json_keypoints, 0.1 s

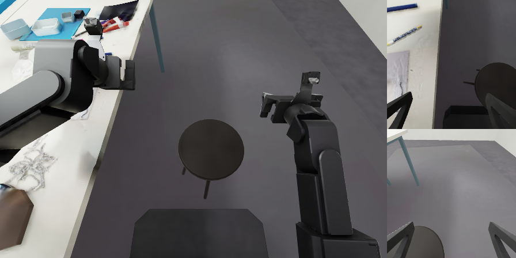R 552 -231 44, 93 0 -37, 0 -100 0, 99. L 556 234 103, 57 1 -82, 0 -100 -1, 99. Base. Camera 217 25 431, 50 0 -86, 0 -100 0
{"right": {"points": [440.4, -231.5, 88.6, 551.9, -171.9, 44.4, 551.9, -290.9, 44.0]}, "left": {"points": [488.3, 232.6, 202.0, 556.0, 174.0, 102.3, 556.5, 293.3, 103.9]}, "base": [0.0, 0.0, 0.000]}

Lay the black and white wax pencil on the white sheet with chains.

{"left": {"points": [488.4, 232.7, 202.1, 556.2, 174.0, 102.4, 556.7, 293.3, 104.0]}, "base": [9.7, 2.3, -0.009]}
